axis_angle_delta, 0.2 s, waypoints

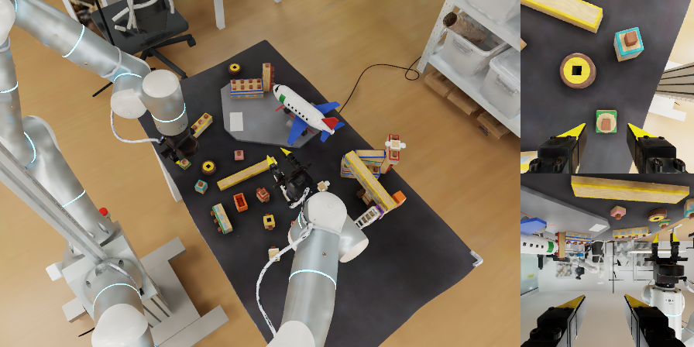R 604 -74 196, 0 100 0, -100 0 0, 45. L 386 172 58, 0 0 -100, -97 -26 0, 45. Camera 181 -611 1260, 28 41 -87, 83 -56 0

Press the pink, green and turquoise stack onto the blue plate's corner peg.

right position: 0.0 0.0 0.0; rotation: -0.44 -0.01 -0.90 0.1; gripper: 4.6
left position: 0.2 0.0 0.2; rotation: -0.37 -0.92 0.13 0.1; gripper: 4.6
